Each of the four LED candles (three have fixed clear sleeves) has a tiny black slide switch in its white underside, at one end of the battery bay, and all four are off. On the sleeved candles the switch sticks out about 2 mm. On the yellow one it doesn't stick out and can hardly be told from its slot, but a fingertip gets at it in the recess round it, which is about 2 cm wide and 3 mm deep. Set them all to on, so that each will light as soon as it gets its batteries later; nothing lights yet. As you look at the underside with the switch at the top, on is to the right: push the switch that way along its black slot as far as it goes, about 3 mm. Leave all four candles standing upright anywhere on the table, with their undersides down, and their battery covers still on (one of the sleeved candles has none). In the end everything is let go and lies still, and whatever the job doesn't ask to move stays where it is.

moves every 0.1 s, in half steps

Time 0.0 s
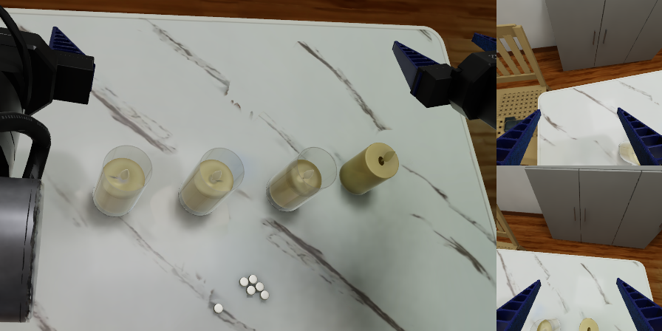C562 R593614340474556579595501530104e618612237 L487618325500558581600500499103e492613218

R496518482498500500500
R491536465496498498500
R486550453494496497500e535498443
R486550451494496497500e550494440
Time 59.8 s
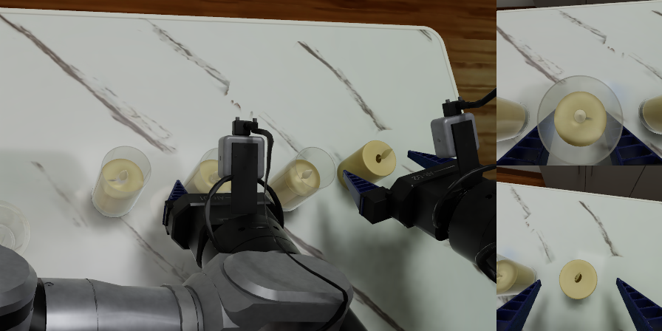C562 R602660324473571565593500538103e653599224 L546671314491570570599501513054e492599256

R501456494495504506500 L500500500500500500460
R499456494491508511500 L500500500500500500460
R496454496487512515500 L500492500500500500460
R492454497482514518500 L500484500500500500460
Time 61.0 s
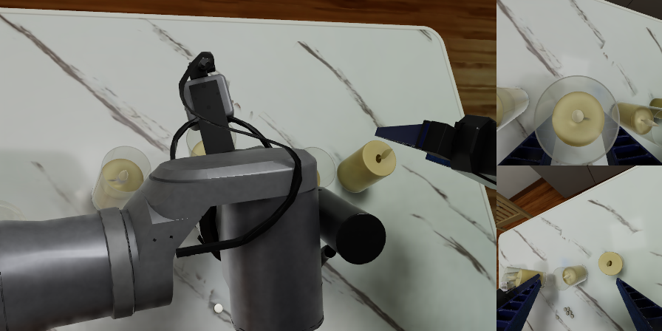C562 R594635320458579546588547500103e655597238 L546658314509586550591473531051e478593258

R474464498482516522500e480512524 L493466509481486470490
R474466500482516520500e478512524 L493468507481486470490
R472468499480516520500 L493468509480486472490
R470468499480516522500 L493468509480486472490
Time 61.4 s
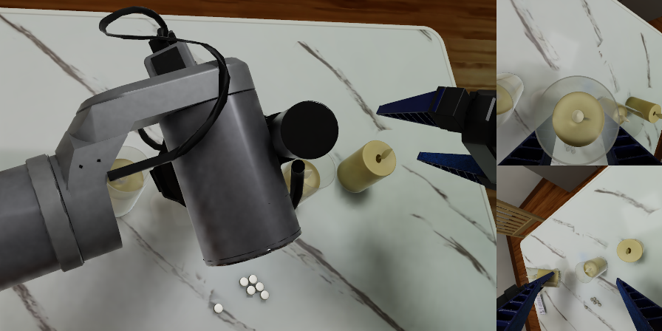C562 R589628319451578540579559482103e651599243 L546652315524589538580460544051e472591257

R468470499482516522500 L491468511480486472490e477498486
R468472499482516520500 L489470511480486472490e479500484
R466474499480516520500 L489472511481484470490
R464474499480516522500 L487472511481484470490
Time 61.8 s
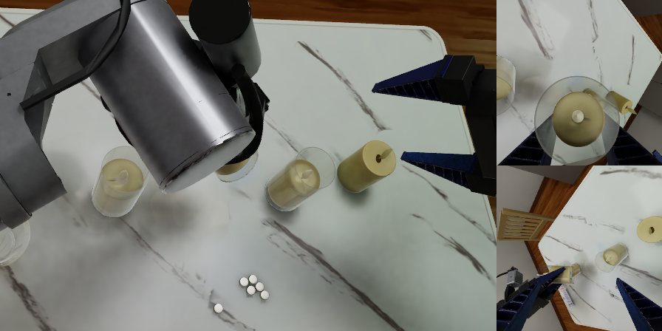C562 R582623319444575535566566464103e647600247 L545645316540587528566452558051e467590255

R462476499480514522500 L487472511478486472490
R462478501480514522500e493500513 L487470513478486472490
R462480501480516522500e493500509 L487470513480484472490
R462486501480516520500 L487472511478484472490
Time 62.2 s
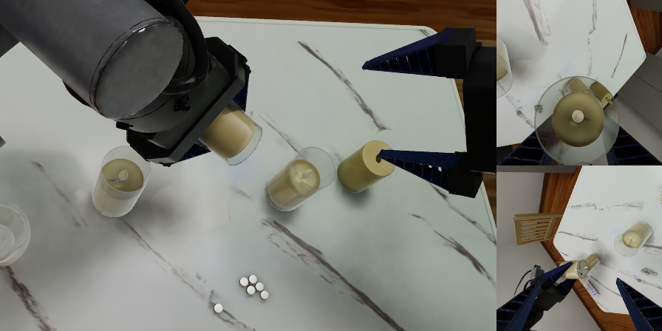C562 R574618319436570532549569447103e644601249 L544638318556581519549449571051e465589253

R458486500480514520500 L487474511478486472490
R456488500480514522500 L485474513478486472490
R454492500480516522500 L487474511478486472490
R454494500480516522500 L489474511478484472490
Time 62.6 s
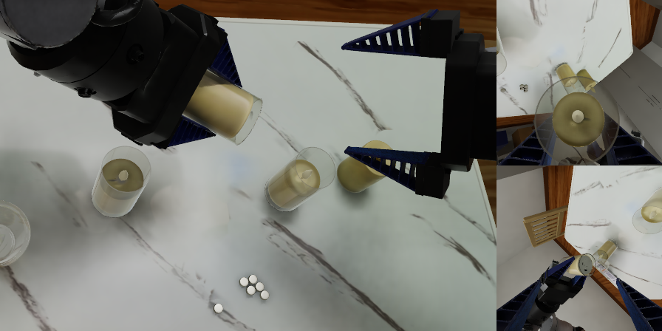C562 R565616319429564530531567433103e638604250 L542632320570570514531453582051e464589252

R456498502480514522500 L489474509479484470490
R460502502482514520500 L487476509480488472490
R476504500489510511500 L490486505487492485490
R480506500489506509500 L493488505489492487490
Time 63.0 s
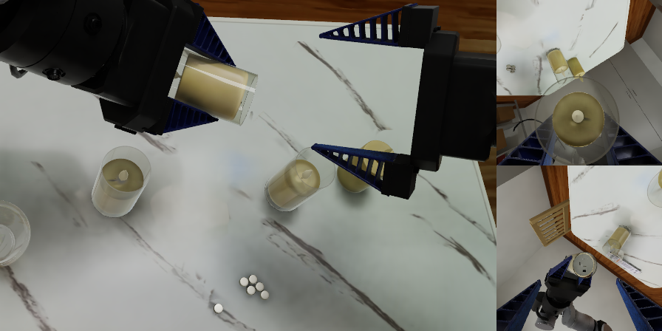C562 R558616320424558530518562424103e633607248 L540627321580559512517459589051e465590252

R478504502489508511500 L496486504487494485490e510510499
R476506500489508511500 L494490503489494487490
R482506500491506509500e505500492 L496490504491494487490
R488504499493504505500e514496497 L496494502493496491490
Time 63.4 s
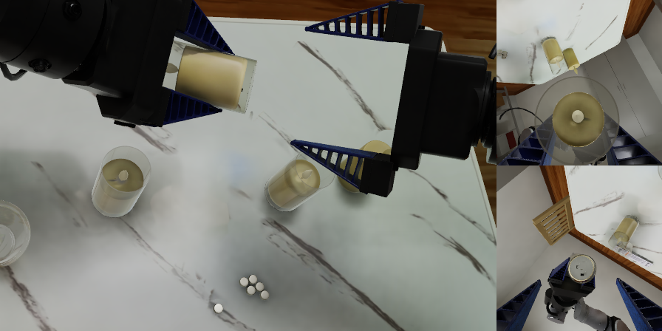C562 R554616320421554530509558419103e631608247 L539625322584552512510464593051e466592252

R492506497496502504500 L496496502495496493490
R488504499495504506500 L498494502495496493490
R488506501493504505500 L498494502493496491490
R488506499493504505500e504500496 L498494500493496491490
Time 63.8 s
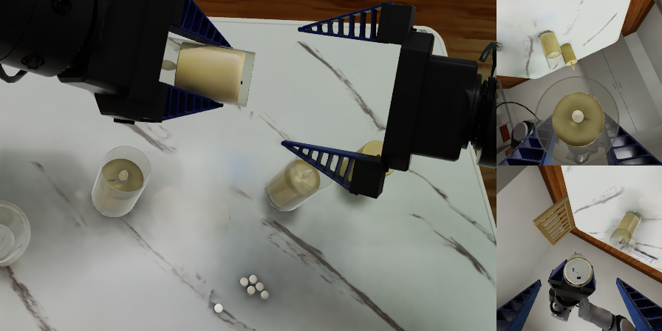C562 R552617320420552530505555417103e631608246 L539623323587548512506467594051e467592251

R490504499495504506500e510498497 L496496500495498493490
R496504498
hold
hold
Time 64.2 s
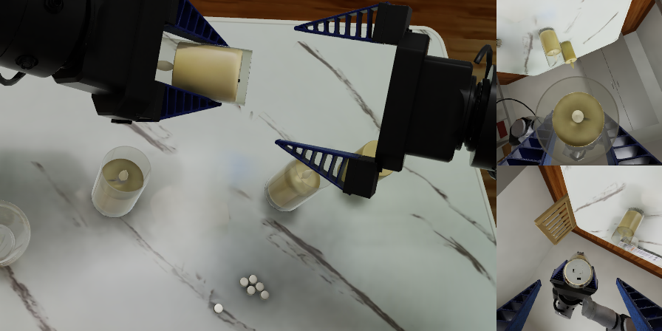C562 R552617320420551531503554416103e632607246 L538623323588547512504468595051e467592251

hold
R490482521496496504500
R480464542493492507500
R476468542495494506500
R480488524496496504500
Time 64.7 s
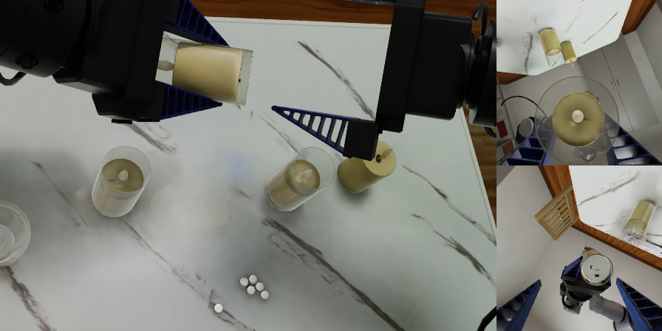C562 R548612327417549526504551414103e630605255 L539623323588547512504468595051e467592251

R481496510
R483496507498496502500
R488496505e503492514
R490498505e505492512
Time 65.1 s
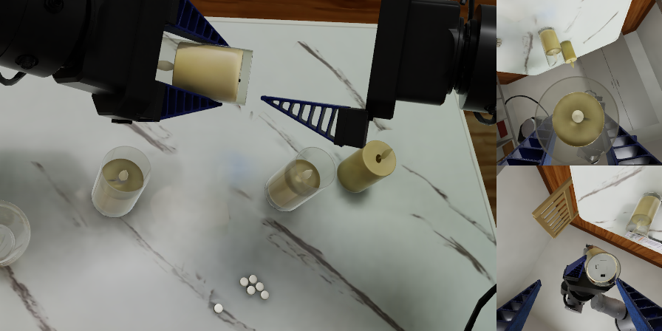C562 R545611328416549523505550414103e629604258 L539623323588547511504468595051e467592251

R489500507500498502500
R487498507
R490496505
R494496501
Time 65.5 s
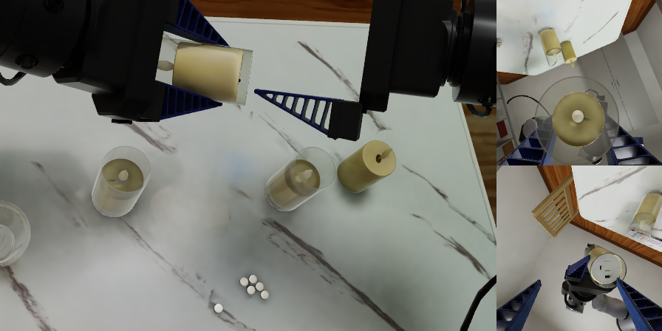C562 R544611329415548522505550414103e629603260 L539623323588547511504468595051e467592251

hold
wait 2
R492502501
R488502501
R488502501
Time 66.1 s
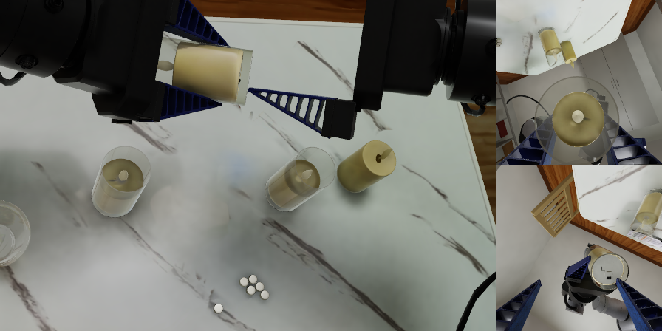C562 R542611330415548522505550414103e628603260 L539623323588547511504468595051e467592251

R492500501
R492500501
R490500501e505494509
R488502501e505494509
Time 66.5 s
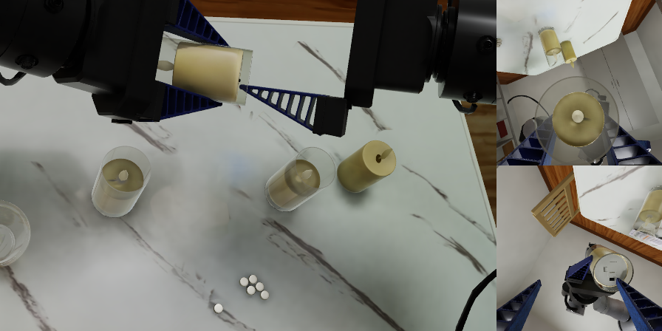C562 R540611330415548523505550414103e628603261 L538623323588547512504469595051e467592251

R492502501
R500500500
R500500500
hold
hold
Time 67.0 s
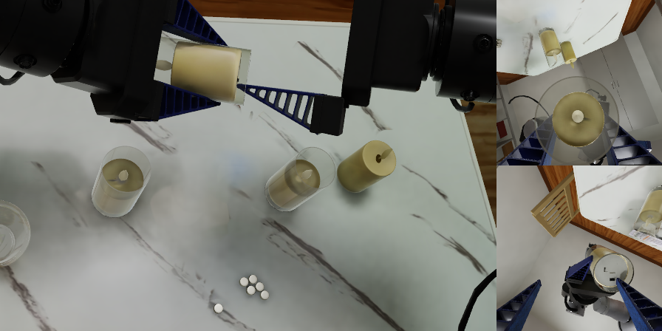C562 R540611330415548523505550414103e628603262 L538623323588547512504469595051e467592251

R500500500500500500476
R500500500500500500476
R500500500500500500485
L502502496
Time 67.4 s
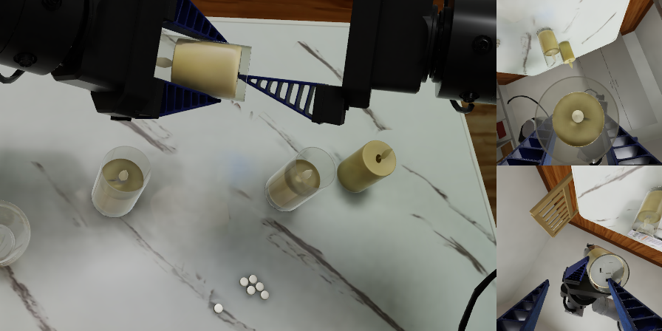C562 R540612330415548522506550413081e628603261 L538623324588546512503468595051e467592251

R500498504 L502502496
R500496504 L502502496
R500496504 L503502494
R500496504 L503502494
R500496504 L503502494
R500496504 L503502494
R500496504 L503502494
R500496504 L503502494
R500498504 L503502494
R500496504 L503502494
R500496504 L503502494
R524492498502502500524 L499508494
R549486494502502500524 L493512493
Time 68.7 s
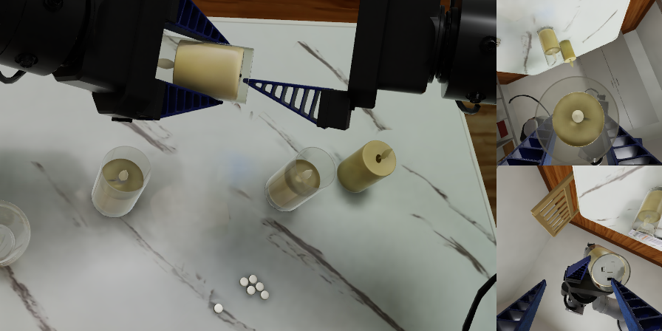C562 R542610329415548523505550414095e630602261 L538623323588546512504468595051e467592252

R566490484500500500514 L492522495503502506490
R568494478 L494526495507504513490
R566498478 L497526494507504513490
R565498474 L498524496511504517490
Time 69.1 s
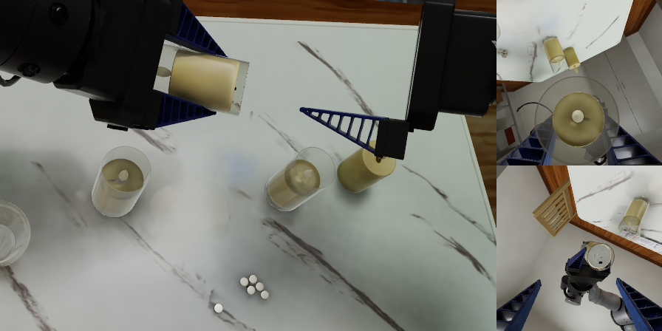C562 R555609325415548522505550413103e638602255 L538627322585552511510464593051e467592251

R565500470 L499526494514506521490
R563502472 L501524494512508521490
R559502471 L501530492514510523490
R557502471 L503530494520512528490
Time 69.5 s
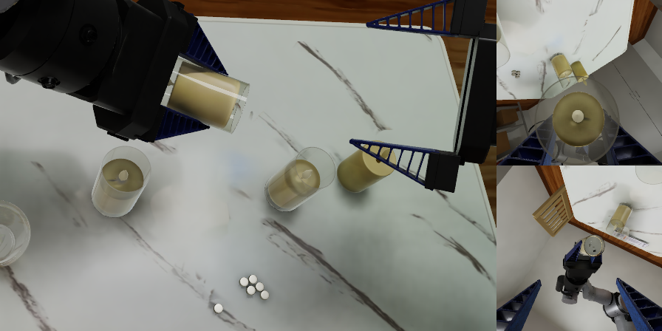C562 R567609319415547522505550414103e644602248 L539632320576564512523456587051e466591251

R536502483 L503530492521512530490
R512502495 L505530492521512530490
L505530492521514530490
L507528493521514530490
